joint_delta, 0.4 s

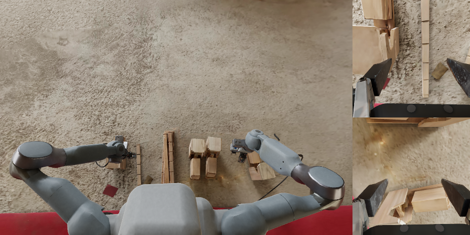R joints 36 16 -104 96 18 -25 -48, 359 -439 228, 0 -1 -100, 99 -17 0, 82. L joints -40 -40 118 -111 -144 12 -38, 367 263 218, 11 1 -99, 3 -100 -1, 82. Camera 53 -30 1453, 43 -2 -90, -4 -100 0

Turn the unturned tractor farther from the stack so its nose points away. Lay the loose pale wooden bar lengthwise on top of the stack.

R504557485552426553489501 L600471463496523411481501
